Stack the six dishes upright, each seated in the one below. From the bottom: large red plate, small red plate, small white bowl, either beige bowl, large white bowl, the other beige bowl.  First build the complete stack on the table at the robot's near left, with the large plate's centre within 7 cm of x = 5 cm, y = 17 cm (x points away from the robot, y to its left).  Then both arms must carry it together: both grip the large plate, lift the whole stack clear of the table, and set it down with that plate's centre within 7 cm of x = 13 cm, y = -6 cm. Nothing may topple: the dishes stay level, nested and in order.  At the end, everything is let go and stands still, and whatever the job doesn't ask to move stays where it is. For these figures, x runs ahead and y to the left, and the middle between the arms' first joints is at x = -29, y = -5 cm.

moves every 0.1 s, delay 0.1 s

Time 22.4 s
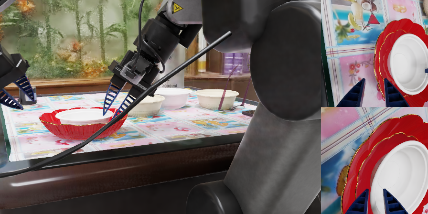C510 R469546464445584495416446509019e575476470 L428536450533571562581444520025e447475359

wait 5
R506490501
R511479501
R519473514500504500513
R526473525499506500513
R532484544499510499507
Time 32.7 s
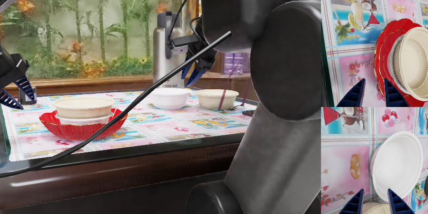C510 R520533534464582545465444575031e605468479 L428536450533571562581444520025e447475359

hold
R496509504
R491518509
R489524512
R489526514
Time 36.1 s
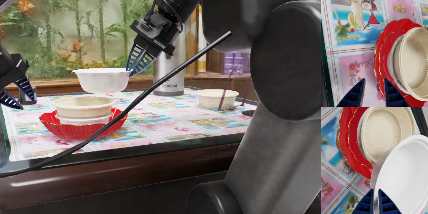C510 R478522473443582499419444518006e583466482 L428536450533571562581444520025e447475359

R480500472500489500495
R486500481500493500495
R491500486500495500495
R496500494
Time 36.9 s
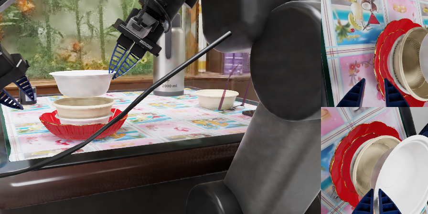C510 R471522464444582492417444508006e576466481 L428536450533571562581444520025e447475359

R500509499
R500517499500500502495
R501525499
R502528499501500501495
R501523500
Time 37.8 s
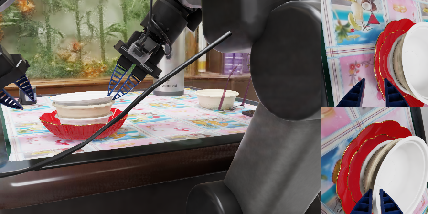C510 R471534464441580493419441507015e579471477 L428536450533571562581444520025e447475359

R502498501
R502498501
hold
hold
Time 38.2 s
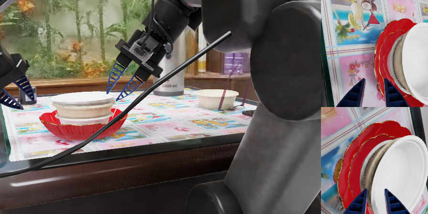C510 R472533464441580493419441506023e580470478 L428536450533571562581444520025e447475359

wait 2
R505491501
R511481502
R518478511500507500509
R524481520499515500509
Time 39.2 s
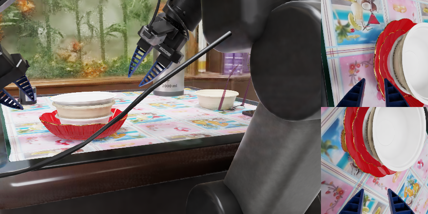C510 R486526477442581512427442537031e591472477 L428536450533571562581444520025e447475359

R528505532498528500500
R527505533498528500500
R527505531497528500500
R527505532497528500500
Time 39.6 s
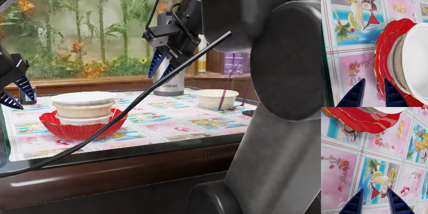C510 R499528493453582534452444568031e595476473 L428536450533571562581444520025e447475359

R527506533498528500500e499496504
R527506533498529500500e496492510
R527503536499528499500
R526504535498528499500
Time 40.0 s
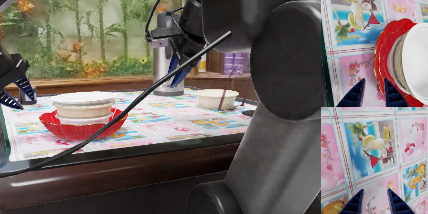C510 R510530506471583547486448584031e594473476 L428536450533571562581444520025e447475359

R527503536499527499500
R528500541501526498500
R528501538500527498500e485465523
R528502538499528498500e484471517
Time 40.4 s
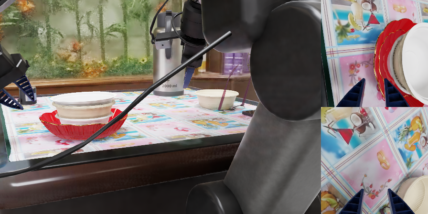C510 R522533519492586551522452585031e589461486 L428536450533571562581444520025e447475359

R525500537500526499500
R524501533500524499500
R519503524499520499500
R515501521499516500500
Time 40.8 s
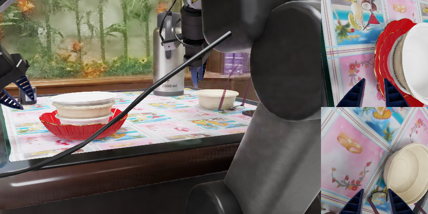C510 R531533531509586550546452575031e585454490 L428536450533571562581444520025e447475359

R509501513499511500500e491488505
R506501509500508500500e492485506
R503498508
R502499504
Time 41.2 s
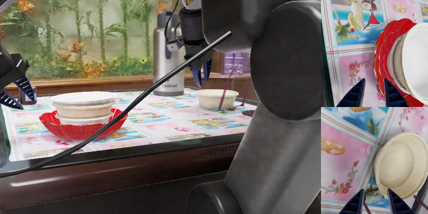C510 R535534536517587547557453567031e581451491 L428536450533571562581444520025e447475359

hold
hold
R501509506
R502518511
R505524513
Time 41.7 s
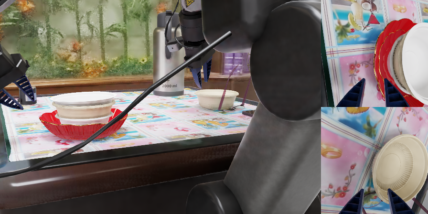C510 R535537538516587547558453567031e580451491 L428536450533571562581444520025e447475359

R506527513e492504497
R506522511e492501498
R505513509
R501506504500499500468
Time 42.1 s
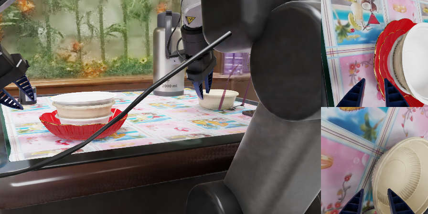C510 R537545542517587547558453567031e578453490 L428536450533571562581444520025e447475359

R500502500500499500468
R501501500500500500483
hold
hold
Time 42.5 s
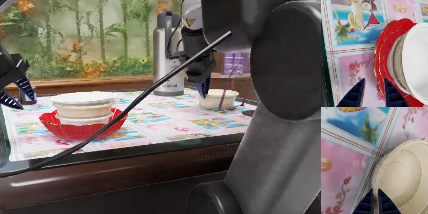C510 R537546543516587547557453567005e579452490 L428536450533571562581444520025e447475359

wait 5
R497490494500497500496
R494480489500494500496
R485462481500489501496
R480448474500486501496
R474444467500482502496e511461514
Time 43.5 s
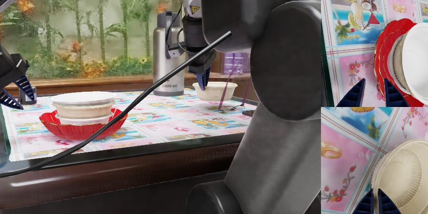C510 R533533535511587548548453574005e583446493 L428536450533571562581444520025e447475359

R473446463500480502496e506459512
R471459458501475500496
R467473452500472500496
R466488448500470500496
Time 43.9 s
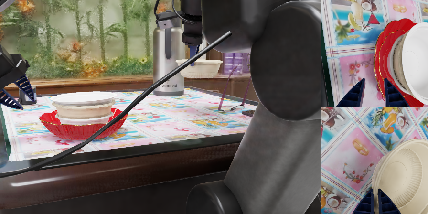C510 R522517518493588548522455586005e584435496 L428536450533571562581444520025e447475359

R465495449500470500496e484485500
R466500449500470500496e480484500
R467499453501470500496
R467500454501470500496
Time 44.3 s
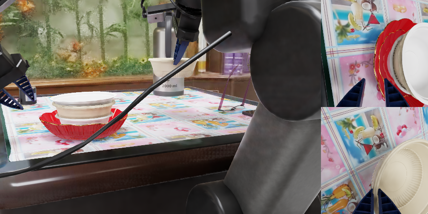C510 R508516498474587541485454588005e578431496 L428536450533571562581444520025e447475359

R466501454500470500496
R465502456500470500496
R464502459500470500496e479495495
R464502462501471500496e479496494
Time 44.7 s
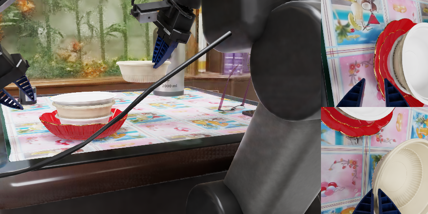C510 R493517479459588525449455573005e571431494 L428536450533571562581444520025e447475359

R464502465501472500496
R464503466500473500496
R464503470500475500496
R470502476501479500496
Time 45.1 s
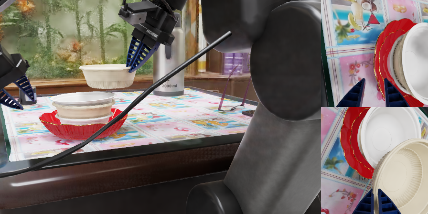C510 R478519465452588507424455547005e563430492 L428536450533571562581444520025e447475359

R475501482501483501496e485503492
R483501488500489500496e491504495
R488500491499493500496
R493499495500496500496
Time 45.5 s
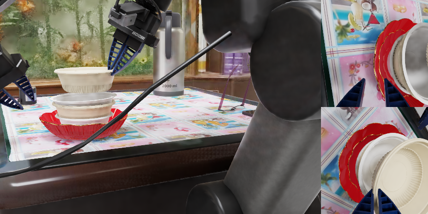C510 R471520460452588498417455532005e558430489 L428536450533571562581444520025e447475359

R497499499
hold
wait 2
R500507499
R500516500500500501496
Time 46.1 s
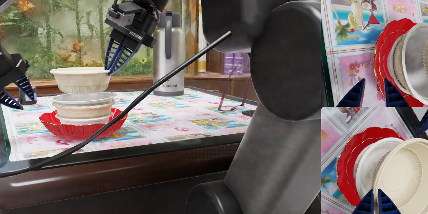C510 R470520459451587498417454531005e557432489 L428536450533571562581444520025e447475359

R501523500500500502496
R502526500
R502521499
R501514500
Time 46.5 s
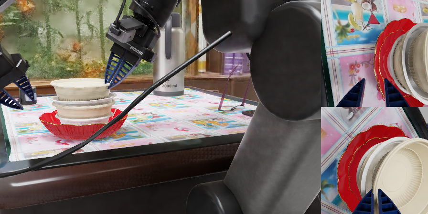C510 R470529460450587498418453531005e558437488 L428536450533571562581444520025e447475359

R501506499500500501519
R502501499500500501519e504506501
R503498499500500500513
R502497500
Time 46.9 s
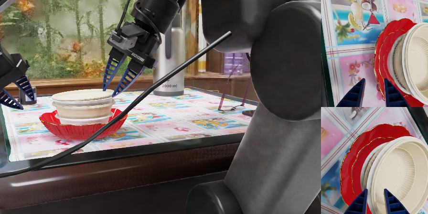C510 R471530460449586499418452532022e558439488 L428536450533571562581444520025e447475359

R501498500
hold
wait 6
R505489500
R511478501
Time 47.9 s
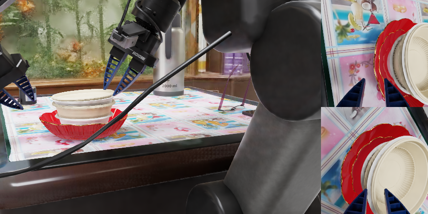C510 R472529460449586499418452531022e560438489 L428536450533571562581444520025e447475359

R519484509505490502500
R524495518511481504500
R528509524513478503500
R526515523513477503500
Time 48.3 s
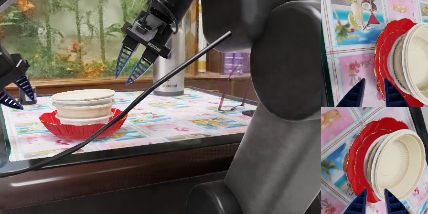C510 R480525465446584498416446505022e569434493 L428536450533571562581444520025e447475359

R519523519511482502500e525513505
R513530513507487501500e518524500
R505526504502494501500
R502520503
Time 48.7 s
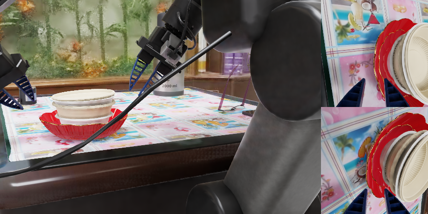C510 R485534472444582496419444482022e576437495 L428536450533571562581444520025e447475359

R500511498
R500505499
R500502499
hold
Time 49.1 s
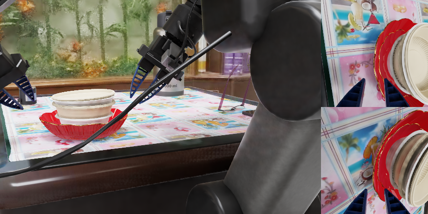C510 R485536471444582496419444482022e576440494 L428536450533571562581444520025e447475360

hold
R501501499
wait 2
R497506499 L502505506499501500500
R494511499 L504511513499502500500
R491515499 L507515519499503499500
R489517499 L508518520498503499500
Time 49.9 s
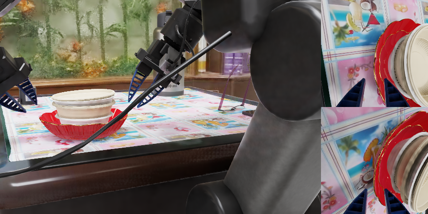C510 R483540471444583496419444482022e574443493 L429540454535571561581444519025e446477364

R489516499e494520491 L509517519
R490515500e496520491 L509516516
R492511500 L507513511
R494507499 L505509508
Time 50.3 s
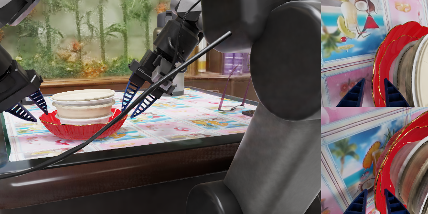C510 R479546471444583496419444481022e572449490 L432546460536572559581444518025e446479370

R497503500500501500478 L502504504500500500475e498499502
R499501500500501500478 L500501502500500500475
R499500500500500500491 L499501500500500500488
hold
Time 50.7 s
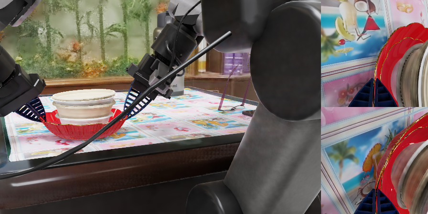C510 R478547470444583496419444482002e571450489 L432547461536572559581444518002e446479371

hold
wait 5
R500491500 L501492500
R500484500 L501484500
R499478500 L500479500
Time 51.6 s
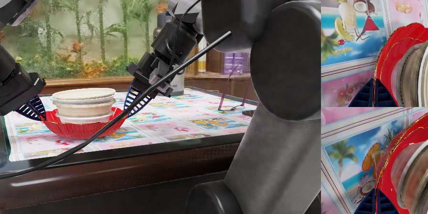C510 R478545470444583496419445482002e571448490 L433545462536572559581444518002e446478370

R498477500 L500477500
R498481501 L500482500
R498486501e505497502 L500487500
R499493500e505502501 L501493500
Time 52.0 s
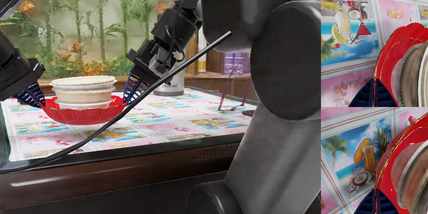C510 R478538471444583496419445482002e571444492 L432539462536572559581444518002e444477368

R499497499 L501497499
hold
R499498500
R499498500
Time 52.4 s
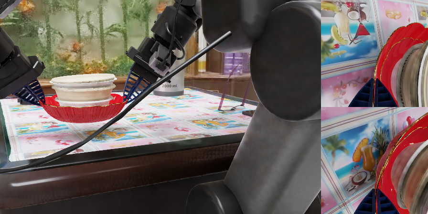C510 R478537471444583496419445482002e573444492 L433538462536572559581444518002e444476368

R499498500
R499498500
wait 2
R505499505 L506500505
R511500509500501500499 L512500511500501500498
R522501517500503500499 L523501520500503500498
R530501521500503500499 L530501527500504500498
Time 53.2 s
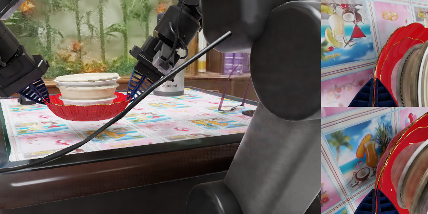C510 R481537473444583497419444483002e576443493 L436537465537572559581444518002e445477370

R538502527500504500499 L538502534500504500498
R542502531500504500499 L542502537500505500498
R543502531500504500499 L543501537501505500498
R542501530501504500499e542494499 L542501537501505500498
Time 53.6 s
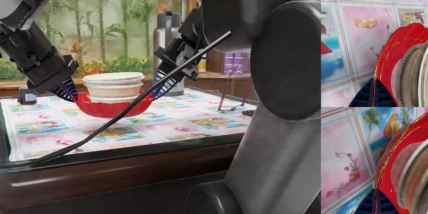C510 R499538486444583500418444488002e592440495 L452538480540572557582444513002e447481380

R537501527500504500499e537495497 L538501533500504500498
R533501524499504500499 L534501531500504500498
R527503520500503500499 L528503526501503500498
R523506517500503500499 L524506521501502500498
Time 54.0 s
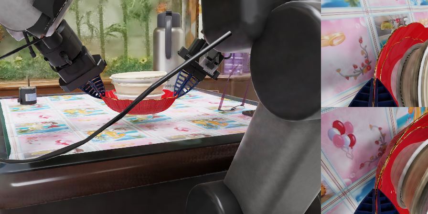C510 R512538495444583503417444492002e604438494 L466539492543572555583444508002e451483390

R517510511 L518510515
R512512508 L513512511500502500498
R507515504 L508515506
R504516503 L505517504
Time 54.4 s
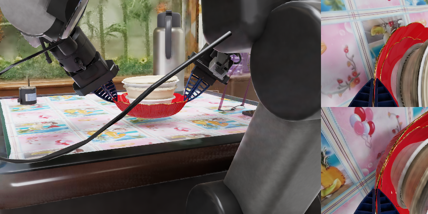C510 R518543499444582504418444493002e608439493 L471543496544572554583444506002e454484395

R502514500 L503515502
R501511499e501512496 L502511501
R499506499e502509497 L501506500
R499502499 L501503500
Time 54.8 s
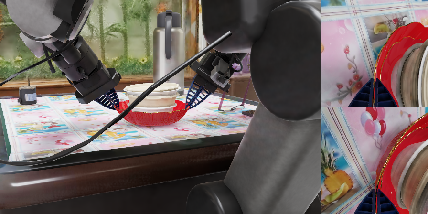C510 R518547499444583504417444492002e608442493 L472547497544572554583444506002e455485397

hold
hold
hold
R500500500500501500523 L501501501500500500522
R500500499500501500523 L501501500500500500522
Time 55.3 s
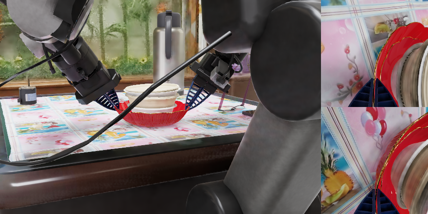C510 R518547500443582504418444493009e608443492 L472547497545572554583444506008e455485397

R501501498500500500515 L498501500500500500515
R503503499 L495500500
R503502500 L495500500
R502501501 L497500501
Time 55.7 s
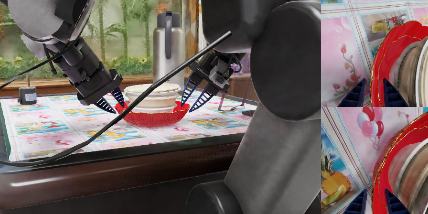C510 R517547499443582504418443493023e608443492 L472548497545572554582444506023e455485397

R501501501 L498500501
R506492501 L495492495
R511484500 L491485490
R514476500 L488480487
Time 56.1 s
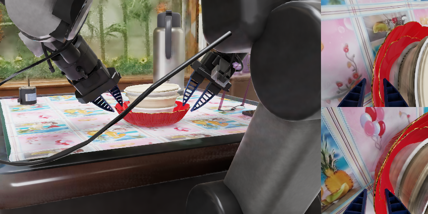C510 R520544499444582504418444493023e611441492 L470545495545572554583444506023e454484395

R515474499 L488479485
R511479500 L491483488
R507486500 L494489492
R503493499 L498495496
